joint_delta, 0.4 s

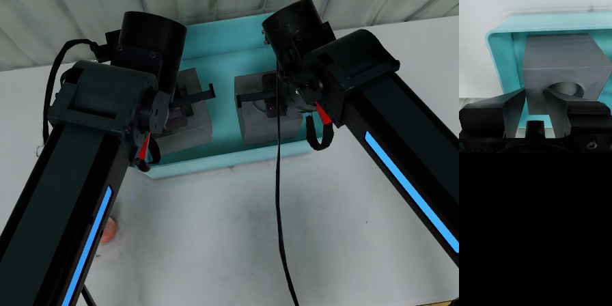R joints 18 137 125 -56 7 17, 523 -85 145, 33 1 -94, -3 100 0, 24. L joints -21 127 117 -60 -12 -27, 496 123 202, 37 8 -93, -17 98 2, 20. Camera 264 38 760, 28 -3 -96, -11 -99 0

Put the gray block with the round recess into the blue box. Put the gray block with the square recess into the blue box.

R499512431591512500476 L508547450603536559480
